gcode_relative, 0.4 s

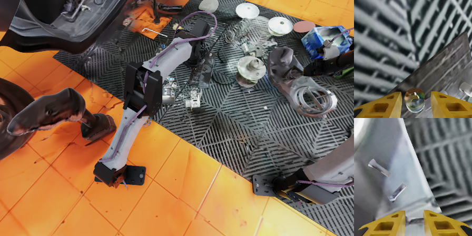R 496 -503 46, 34 0 -94, 1 -100 0, 17. L 562 17 24, 47 -20 -86, 67 -55 49, 28. Camera 75 68 565, 30 5 -95, 7 -100 -3

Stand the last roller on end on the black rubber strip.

T1 G91 G1 X0.2 Y0.1 Z0.0 A0.0 B0.0 C0.0 S0.0
T2 G91 G1 X0.0 Y0.3 Z-0.1 A0.0 B0.0 C0.0 S26.9
